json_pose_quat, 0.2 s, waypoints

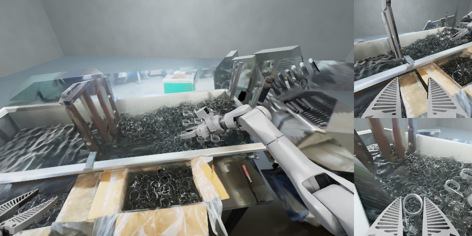R 639 -25 238, 42 64 -65, 81 -59 -5, 51. L 274 457 293, 86 -23 -46, -29 -96 -6, 70. Base. Camera 53 26 776, 81 -1 -59, -1 -100 0
{"right": {"position": [0.639, -0.025, 0.238], "rotation": [0.212, -0.814, -0.403, -0.362], "gripper": 0.051}, "left": {"position": [0.274, 0.457, 0.293], "rotation": [0.049, 0.844, -0.141, 0.515], "gripper": 0.070}, "base": [0.000, 0.000, 0.000]}

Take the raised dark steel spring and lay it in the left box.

{"right": {"position": [0.610, 0.005, 0.267], "rotation": [0.294, -0.772, -0.407, -0.391], "gripper": 0.010}, "left": {"position": [0.272, 0.413, 0.321], "rotation": [0.131, 0.830, -0.140, 0.524], "gripper": 0.072}}
